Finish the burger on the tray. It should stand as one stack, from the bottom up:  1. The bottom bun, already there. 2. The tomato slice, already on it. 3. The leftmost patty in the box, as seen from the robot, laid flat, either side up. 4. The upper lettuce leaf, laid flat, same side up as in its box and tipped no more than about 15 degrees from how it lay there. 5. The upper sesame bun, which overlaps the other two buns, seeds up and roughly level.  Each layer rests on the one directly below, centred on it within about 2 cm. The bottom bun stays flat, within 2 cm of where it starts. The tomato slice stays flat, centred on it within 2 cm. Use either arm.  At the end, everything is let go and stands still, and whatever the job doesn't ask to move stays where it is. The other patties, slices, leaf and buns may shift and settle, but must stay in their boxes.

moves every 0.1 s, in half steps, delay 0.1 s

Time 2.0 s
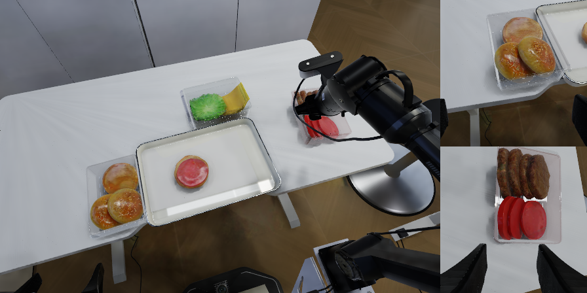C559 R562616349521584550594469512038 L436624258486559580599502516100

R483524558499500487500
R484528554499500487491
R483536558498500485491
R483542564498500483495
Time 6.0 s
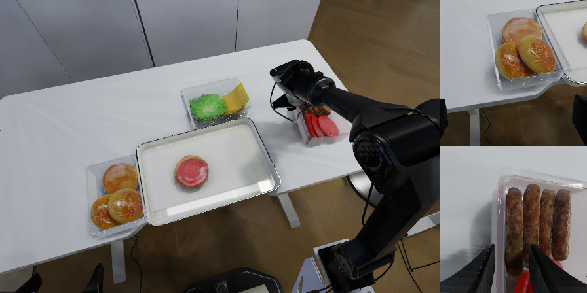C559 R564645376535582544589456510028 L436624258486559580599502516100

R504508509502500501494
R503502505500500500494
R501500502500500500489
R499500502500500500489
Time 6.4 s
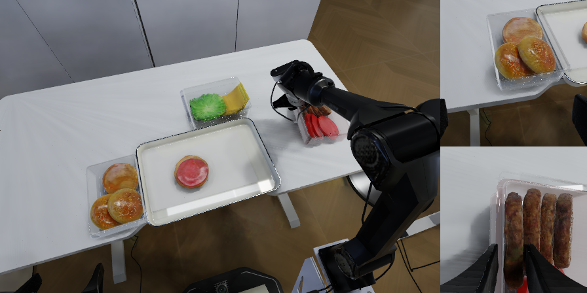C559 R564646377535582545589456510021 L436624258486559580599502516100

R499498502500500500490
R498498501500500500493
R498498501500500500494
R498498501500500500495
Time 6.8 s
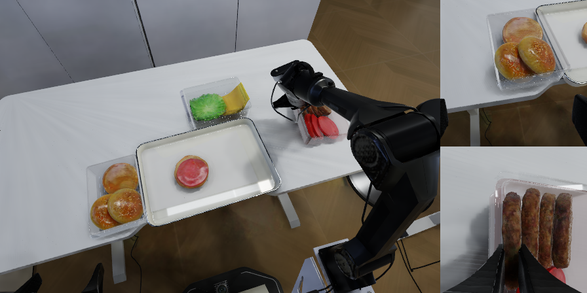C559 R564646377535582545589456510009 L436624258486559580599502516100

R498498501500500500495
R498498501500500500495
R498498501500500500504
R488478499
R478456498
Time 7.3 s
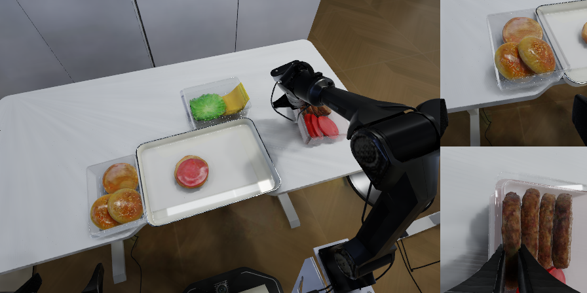C559 R564646378535582545589456510009 L436624258486559580599502516100

R464426495
R453404490
R445402479499498504500
R441406472497498510500
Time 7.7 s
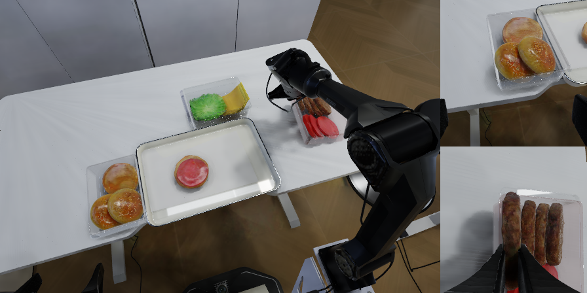C559 R557634379535582545589456510009 L436624258486559580599502516100

R441438458490496522500
R441464449485496535500
R441486441481494542500
R439494441480494546500
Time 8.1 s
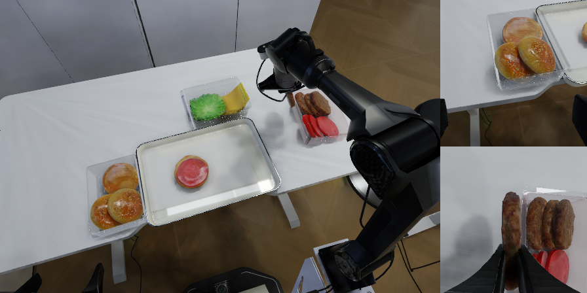C559 R547627372521589540595471514009 L436624258486559580599502516100

R440496439481494547500
R440500437480494546500
R440502437480494546500
R437500440481494549500
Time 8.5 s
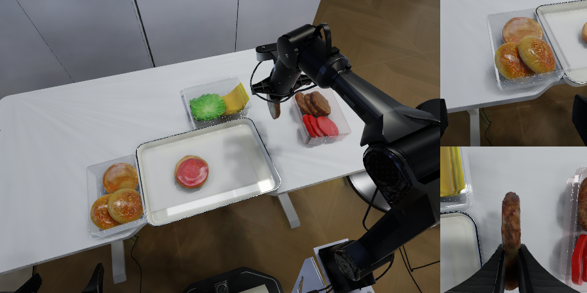C559 R537628362497596529598498517009 L436624258486559580599502516100

R437498442483494549500
R434496443485494550500
R434494445487494550500
R434494445487494550500
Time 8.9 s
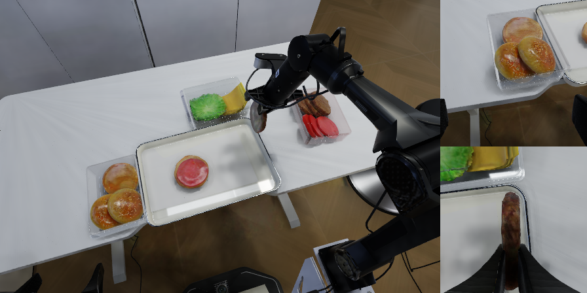C559 R528629354474595518596522518009 L436624258486559580599502516100

R433492447487494550500
R433492447485494550500
R435490448485494550500
R435490448487496550500
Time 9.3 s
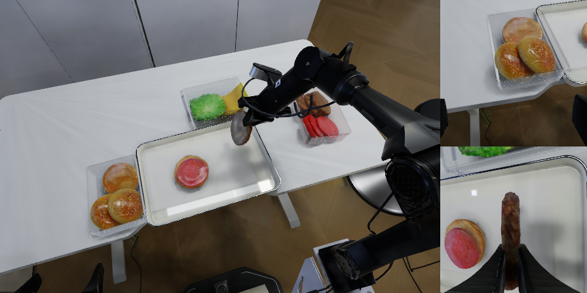C559 R517630344447585506584551516009 L436624258486559580599502516100

R435488448487496550500
R435488448487496550500
R437488448487496550500
R437488448487496550500
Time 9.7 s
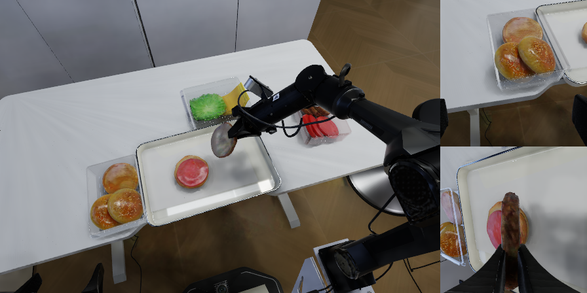C559 R507631335427568496567573511009 L436624258486559580599502516100

R439492451487496550500
R440496453485496550500
R445506459487496542500
R451512460489496534500
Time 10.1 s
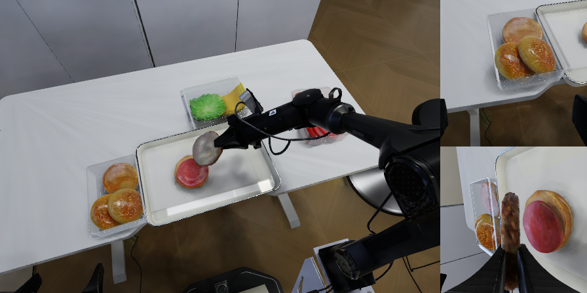C559 R499631329414550493550586506009 L436624258486559580599502516100

R460518471494496523500
R468522479496496514500
R475522483498498508500
R481518487500498506500
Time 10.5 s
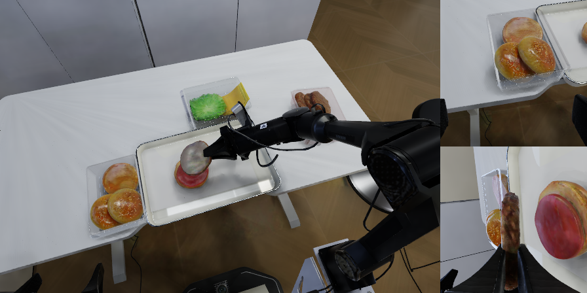C559 R492636325409541489541591503009 L436624258486559580599502516100

R486516490
R491510496
R493510496
R493510496
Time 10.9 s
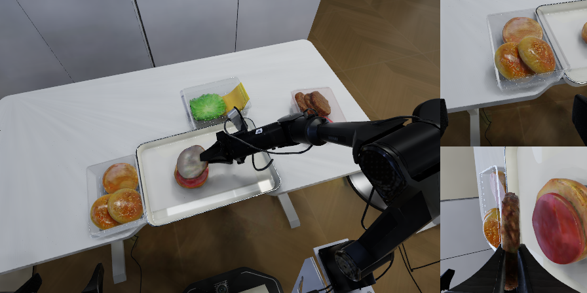C559 R490639324409540489540592504009 L436624258486559580599502516100

R493512496
R491514494
R493512494
R495506495
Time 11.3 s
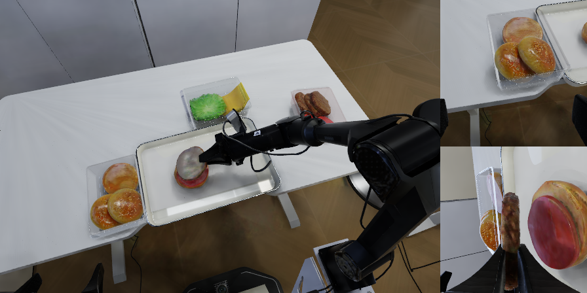C559 R489641324409540489540592504009 L436624258486559580599502516100

R497500495
R497498495
R499498496
R499498496
R499498496
R499498496
R499498496
R497498495
R497498495
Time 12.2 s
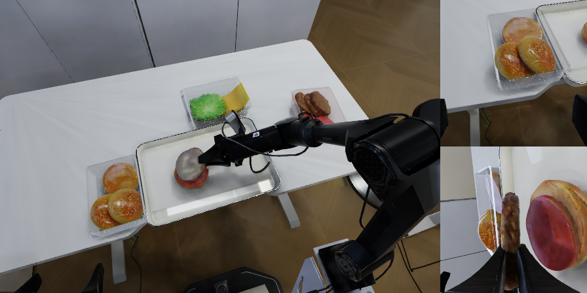C559 R489642324409540489540592504009 L436624258486559580599502516100

R499498496
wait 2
R499498498
R499498498
R497506497
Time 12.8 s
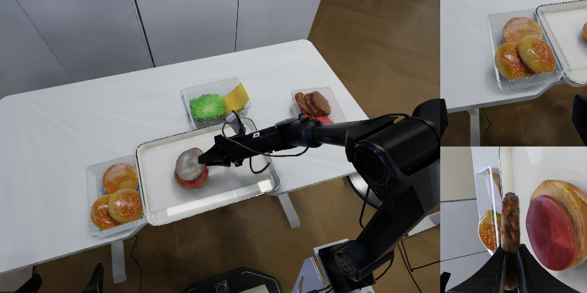C559 R489642324409540489539592504009 L436624258486559580599502516100

R495516497
R495520497
R495520497
R496512499500500500537
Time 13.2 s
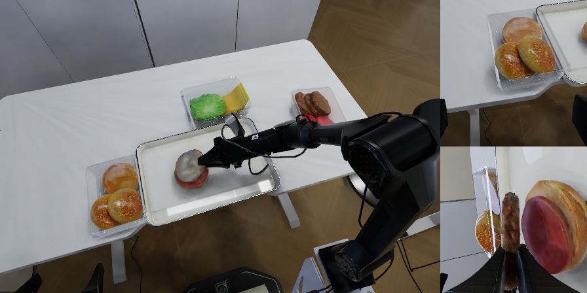C559 R488645324409539489539592504009 L436624258486559580599502516100

R498506499500500500537
R498502499499500502523
hold
hold
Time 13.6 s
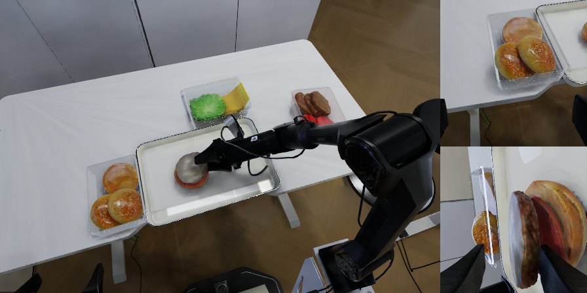C559 R488646324409539489539592503044 L436624258486559580599502516100

hold
R499498498
R515498500
R529498501
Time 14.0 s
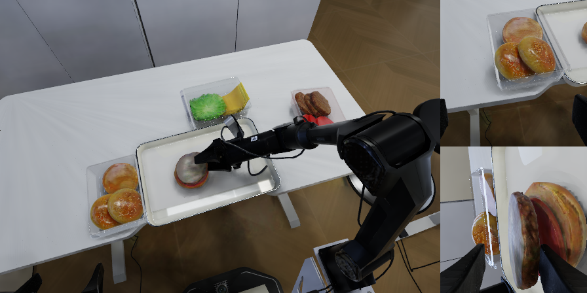C559 R488646324409539489539592504044 L436624258486559580599502516100

R539492500501500498500
R545484502
R548456500505500489500
R549430503507502481500
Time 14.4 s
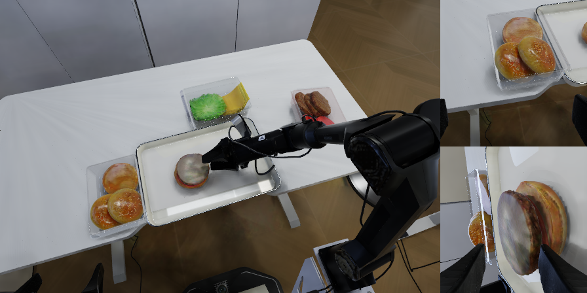C559 R495645325410542491541591504044 L436624258486559580599502516100

R545426526510506470500
R540436558515510460500
R529460584517514461506
R521478594516514463506
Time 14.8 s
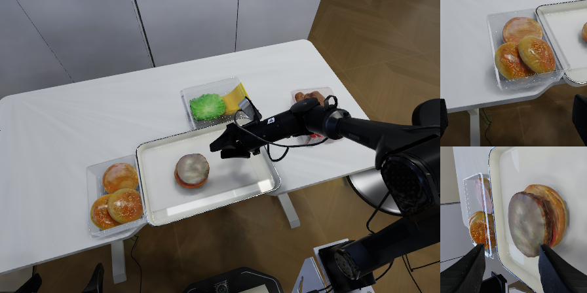C559 R500634331418557495557582508047 L436624258486559580599502516100

R513490590514512469500
R509496591513512468500
R507500591513512468500
R506498588513512468500
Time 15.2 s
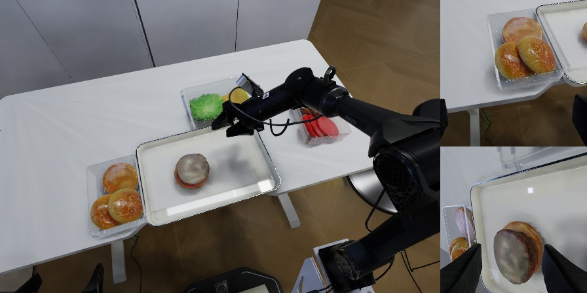C559 R502632345429570503570570510050 L436624258486559580599502516100

R507496591513512468507
R507496593514512469507
R506496586512510470500
R506498586512510470500
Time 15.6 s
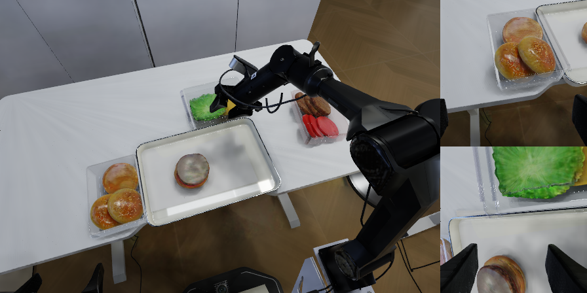C559 R502632360442581512582557511056 L436624258486559580599502516100

R507498583510510470500
R509498577510510470500
R508506562509508475500
R506514547507506481500
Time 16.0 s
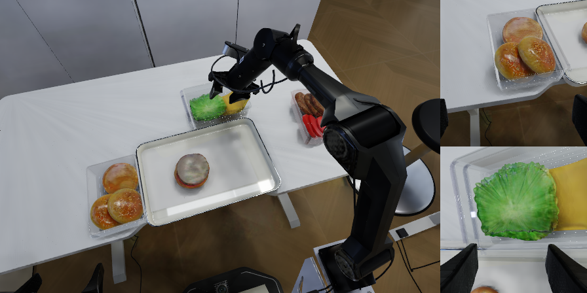C559 R502633373456588518590542511056 L436624258486559580599502516100

R505516536506504485500
R502514532506504487500
R503508528505502489500
R503502521506502493500
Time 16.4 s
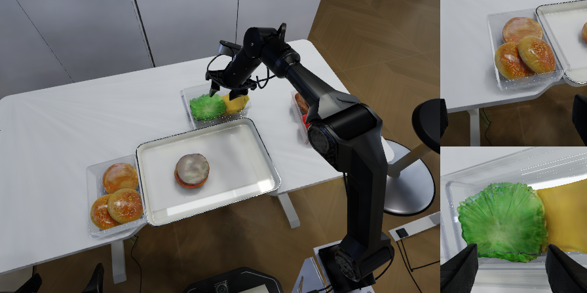C559 R502637377462591519593536511056 L436624258486559580599502516100

R504500518505502495500
R504502518505504495500
R501502519506504493500
R501504519506504493500
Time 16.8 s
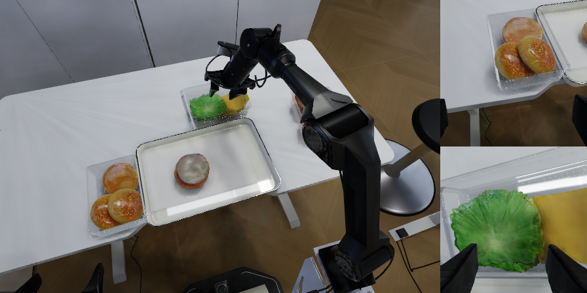C559 R502639379465592520594533511056 L436624258486559580599502516100

R502500515503502495500
R502496509
R504492507
R504490507
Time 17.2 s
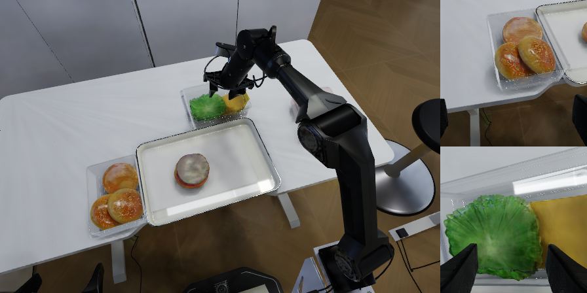C559 R502641380467592520594531511056 L436624258486559580599502516100

R504490507
R504490507
R504490507
R504490507
R504490507
R504490507
R504490507
R504490507
R502492507
R501494504
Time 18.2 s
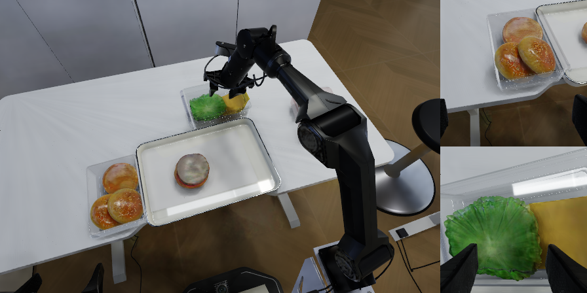C559 R502640380468592521594531512056 L436624258486559580599502516100

R501496502
hold
hold
R500514506
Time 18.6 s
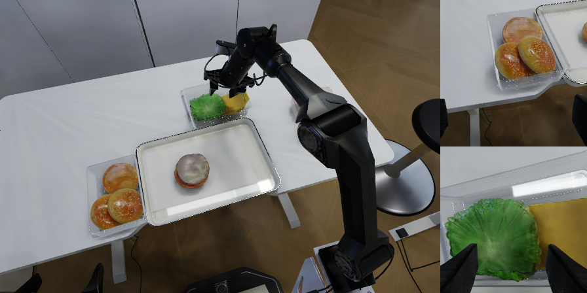C559 R502640381468592521595531511056 L436624258486559580599502516100

R499530510
R499542510
R498550508
R496550507
R495546505
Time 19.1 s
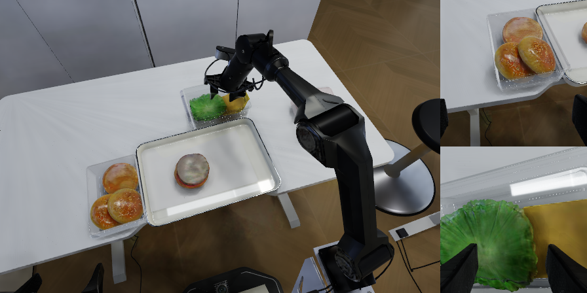C559 R502646381469593521595530510056 L436624258486559580599502516100

R489532503
R484522500
R480516499
R480514499
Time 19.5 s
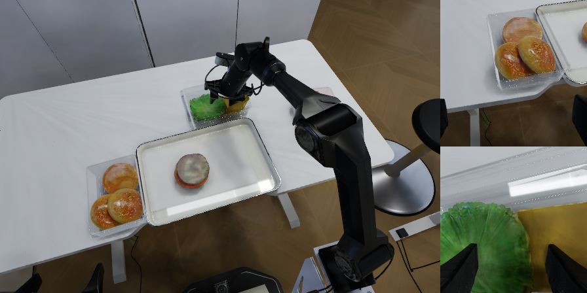C559 R501650382469593521595529511056 L436624258486559580599502516100

R482514497
R484512498
R488506499501502504500
R492502500500502508500
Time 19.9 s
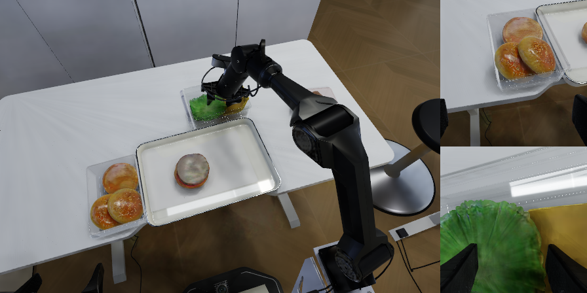C559 R499651381468592521595530511056 L436624258486559580599502516100

R494492500499502518500
R492480498497502526500
R496468499498500532495
R498456499498500532495
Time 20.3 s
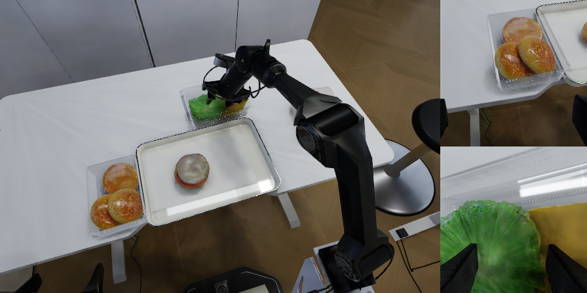C559 R499650381460589520592539509054 L436624258486559580599502516100

R498446501500500533490
R494442500500500531490
R488444499501500527490
R485446496502500525490
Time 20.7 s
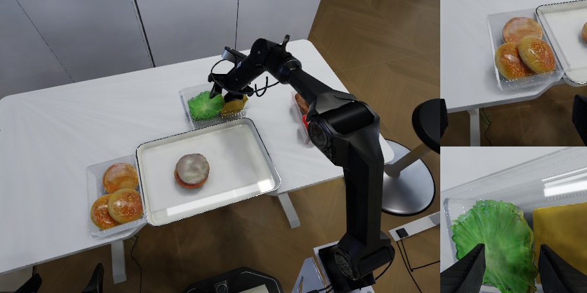C559 R500644381448583519585552508042 L436624258486559580599502516100

R482454491501500521490
R482462489499500518490
R486474492499500512490
R489484495500500506492
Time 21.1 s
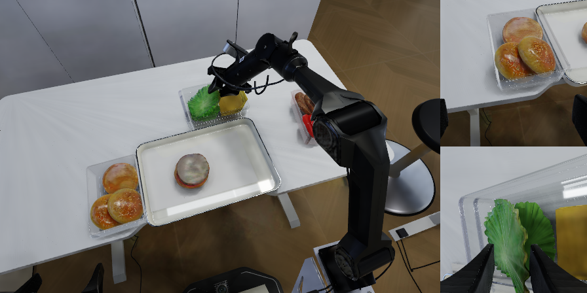C559 R496637380439577518579561508025 L436624258486559580599502516100

R493488496501500504490
R495490497501500504490
R495490497501500502491
R495490497501500502493
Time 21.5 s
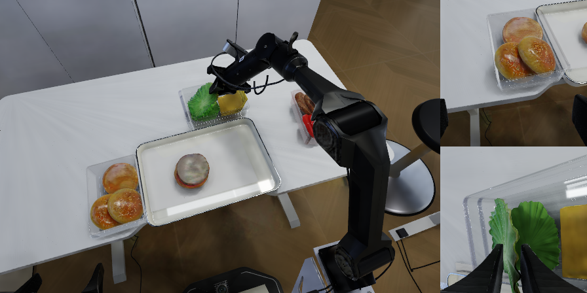C559 R496637380439577518579561508011 L436624258486559580599502516100

R495490497501500502495
R495490497501500502495
R495490497501500502495
R498494499501500502495
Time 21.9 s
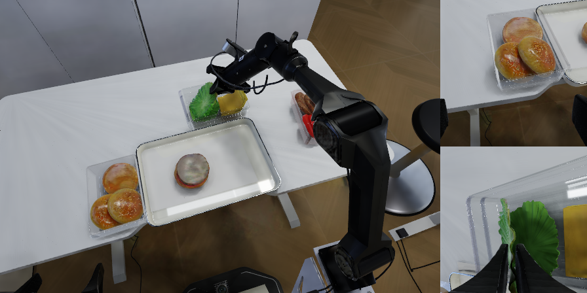C559 R496636380438576519579561508006 L436624258486559580599502516100

R500498500499500502495
R500498500499500502495
R500498500499500502505
hold
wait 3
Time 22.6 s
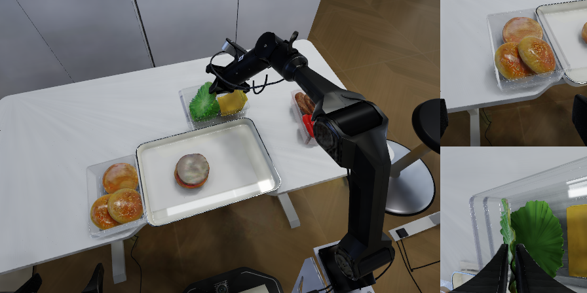C559 R495636380438576518578562508006 L436624258486559580599502516100

hold
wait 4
R508480502499498504500
R515458504498496508500
R524424502493494517500
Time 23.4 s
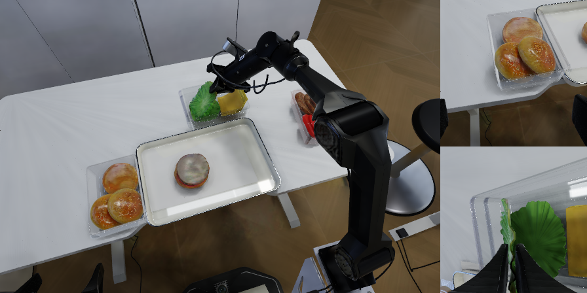C559 R497634380436575518577564507006 L436624258486559580599502516100

R529398501492492523500
R514422469491490527500
R498456437488490528500
R487484424489490524500
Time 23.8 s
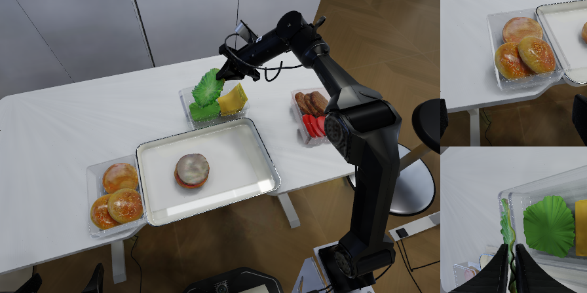C559 R501622378427568512569572507006 L436624258486559580599502516100

R480498420492490523500
R479502424496492522500
R477506424496494522500
R479504445500496516500
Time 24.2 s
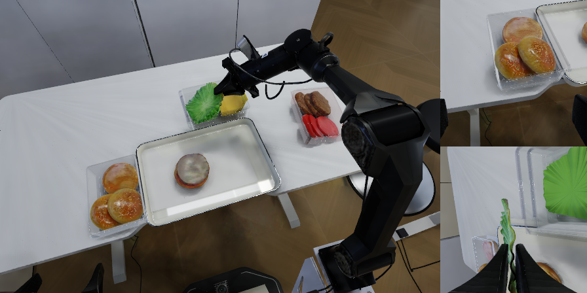C559 R499622362418557502557582505006 L436624258486559580599502516100

R479506445498496516500
R478506436497496518500
R477510424497496520500
R480506443498496514500
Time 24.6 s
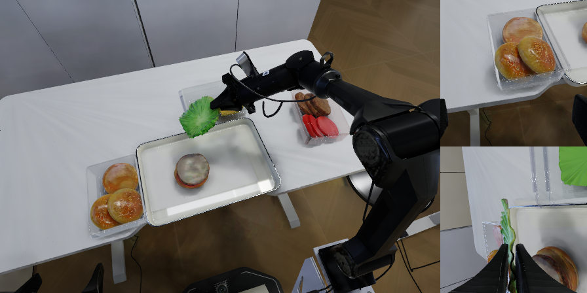C559 R496624351413549499549587503006 L436624258486559580599502516100

R480506443498496514500
R478510434495494517500
R477514422495494519500
R482510443496496514500
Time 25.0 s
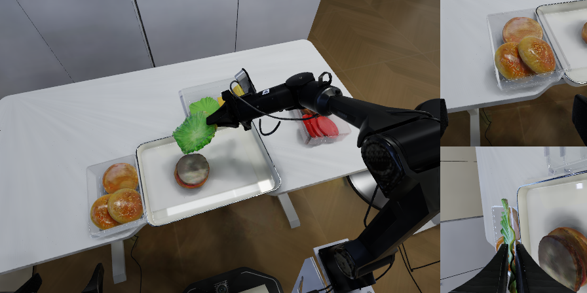C559 R494626342410543496543590502006 L436624258486559580599502516100

R483516446498496514500
R485520446499496512500
R488522453497496510500
R487526462498496506500
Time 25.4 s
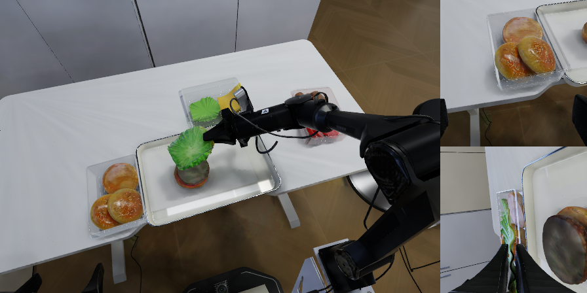C559 R492631332407536493536593501006 L436624258486559580599502516100

R489526470
R492528477
R494528482
R495528486
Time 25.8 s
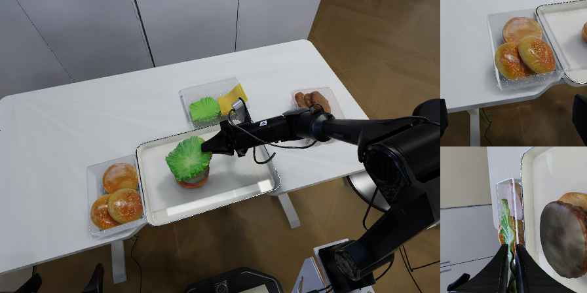C559 R491633327406534492534594502006 L436624258486559580599502516100

R494524490
R494522492
R496524493
R496526491
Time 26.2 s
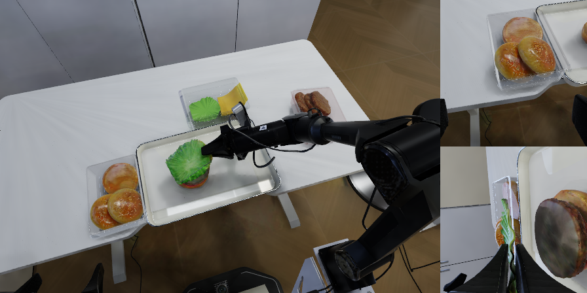C559 R491636327406534493534594502006 L436624258486559580599502516100

R497528489
R494524490
R496518493
R495514495
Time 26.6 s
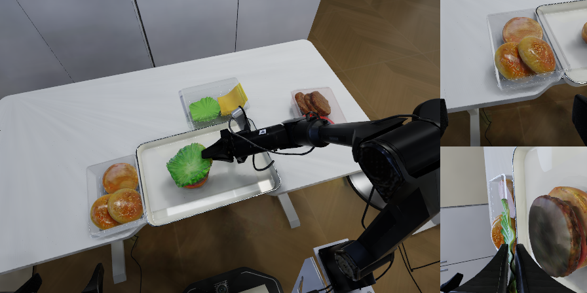C559 R491638326406534493534594502006 L436624258486559580599502516100

R497512497
R497512497
R497512497
R495512495
R495510495
R497508497
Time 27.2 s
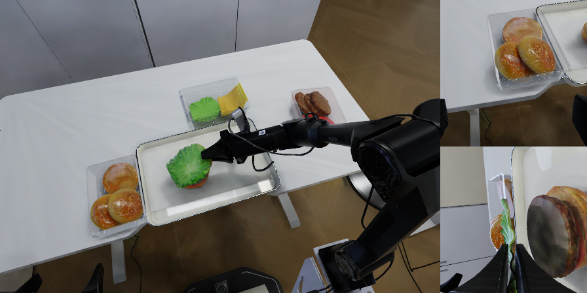C559 R491638326406534492534594502006 L436624258486559580599502516100

R497506497
R499506498
R499506498
R499506498
R497506497
R497506497
R499506498
R499506498
R498506499
R498504499
R499504498
hold
hold
R498504499
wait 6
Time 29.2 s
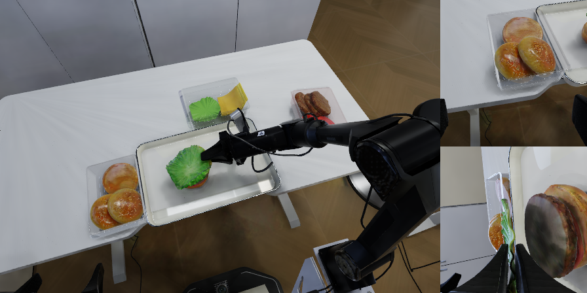C559 R490639325407535492535594501006 L436624258486559580599502516100

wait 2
R502506501 L499498502497504505500
R504512501 L501494504494508509500
R506514502 L501490511487516517500
R506516500 L502484515482522522500
R504510499499500502518 L501480519479528525500
